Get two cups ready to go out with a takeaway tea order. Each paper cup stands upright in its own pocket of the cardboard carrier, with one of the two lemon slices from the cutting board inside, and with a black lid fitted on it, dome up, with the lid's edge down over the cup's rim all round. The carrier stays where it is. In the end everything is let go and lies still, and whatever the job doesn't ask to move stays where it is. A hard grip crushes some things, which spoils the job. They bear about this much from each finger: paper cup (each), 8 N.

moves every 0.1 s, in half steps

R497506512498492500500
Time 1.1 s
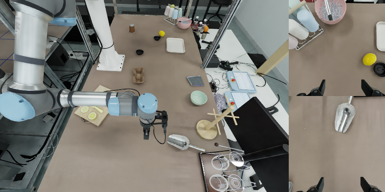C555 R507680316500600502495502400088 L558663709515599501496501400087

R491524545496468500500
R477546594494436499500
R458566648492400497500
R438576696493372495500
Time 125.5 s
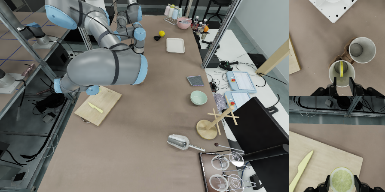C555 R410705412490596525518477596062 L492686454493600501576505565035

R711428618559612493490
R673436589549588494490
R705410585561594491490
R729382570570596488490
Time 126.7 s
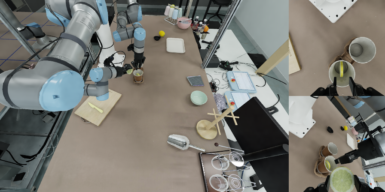C555 R479663428553549570568427499062 L492686454493600501576505565035

R623340452561538477490
R603346446557532477490
R590352442553528478490
R573368444547524479490
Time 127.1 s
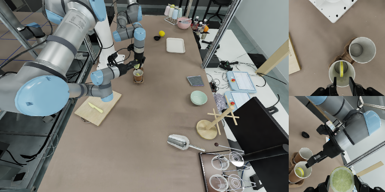C555 R493644423566526570559424472062 L492686454493600501576505565035

R554398456536516484490
R532432470524510489490
R518460482515506494490
R509480491508502497490
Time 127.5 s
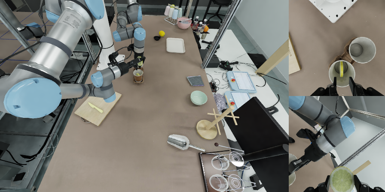C555 R498634418571514569553425460062 L492686454493600501576505565035

R504490497
R502496498
hold
hold
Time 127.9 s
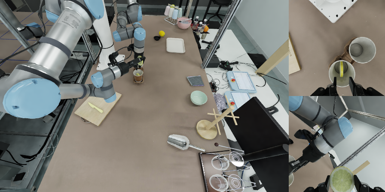C555 R498634418572513569553426459062 L492686454493600501576505565035

hold
R508498501504502497490
R528490505515506492490
R557476511530510483490
R591460515550516474490
R616442520564520467490
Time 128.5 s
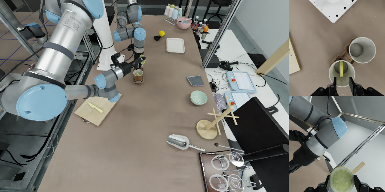C555 R504631419574501567547428449062 L492686454493600501576505565035

R634428522575520463490
R637420520577520463490
R625420519571516464490
R599434514556512472490
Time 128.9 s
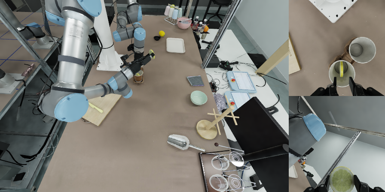C555 R519622422577470556532442425062 L492686454493600501576505565035

R568454508537508480490
R540472505522504488490
R522486503511502495490
R510494499
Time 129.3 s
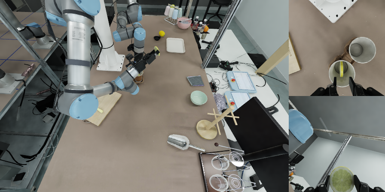C555 R526618423576459550527449418062 L492686454493600501576505565035

R504498498
hold
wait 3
L515436476491510491500
L547290429473528471500
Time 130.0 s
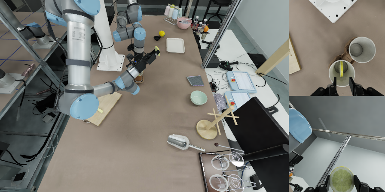C555 R526618422576458550527450418062 L492684453494600500577505564035

L545292429473528471500
L568168407461540453500
L557232432470532462500
L542296455477524471500
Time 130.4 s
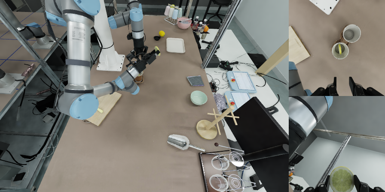C555 R526618422576459550527450418062 L499653443508599486585500552035

L536304466479522471500
L525364479486514480500
L520402486490510485500
L513440493493506491500
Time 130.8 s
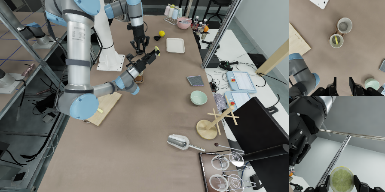C555 R526618422576459550527450418062 L502636440515597479589496546035

L508468497497502496500
L506482499
L504490500
L504494500
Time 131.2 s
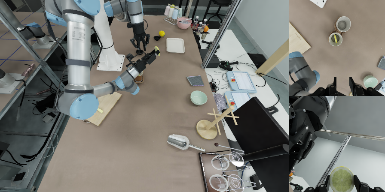C555 R526618422576459550527450418062 L502633439516596478589495545035

L502496500
hold
hold
hold
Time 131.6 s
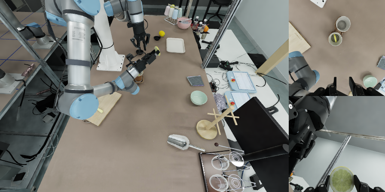C555 R526618422576459550527450418062 L503632439517596478589495546035

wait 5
L538454472490506485500
L604354426473512454500
L636298408463516439500
L623316418468512446500
L587362444477508461500
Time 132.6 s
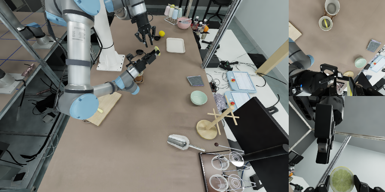C555 R526618422576459550527450418062 L515615430533588466589483542035

L550418470487504476500
L526456485493502487500
L513478493497502494500
L506488497
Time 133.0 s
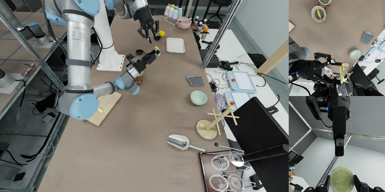C555 R526618422576459550527450418062 L520608428539584462588478542035

L502494498
hold
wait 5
L507520491
L524550471
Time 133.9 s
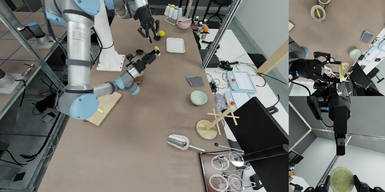C555 R526618422576459550527450418062 L520607427539584461588478541035

L533568462
L532560466
L523540477
L514522486
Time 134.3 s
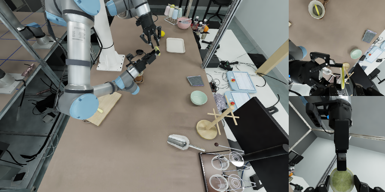C555 R526618422576459550527450418062 L523614423539584462588478541035

L509510493
L504504497
L504500498
hold
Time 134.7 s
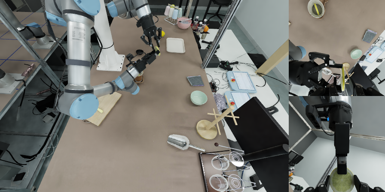C555 R526618422576459550527450418062 L524616423539584462588478542035

hold
L500498500500500500465
L500498500500500500465
L498498500500500500465
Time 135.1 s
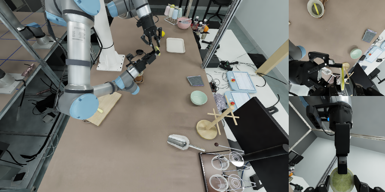C555 R526618422576459550527450418062 L524615423539584461588478541027

hold
L498500500500500500480
L500500500500500500494
L500500500500500500494
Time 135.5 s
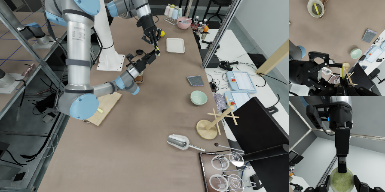C555 R526618422576459550527450418062 L524615423539584461588478541006

R500500500500500500514 L500500500500500500494
R500500500500500500513
R500500500500500500513
R500500500500500500513
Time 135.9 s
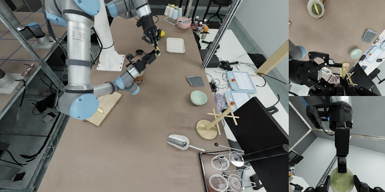C555 R526618422576459550527450418068 L524615423539584462588478541006

R500500500500500500513
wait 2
L506482519502500502494
L519440559505500507494
L530398602511500511494
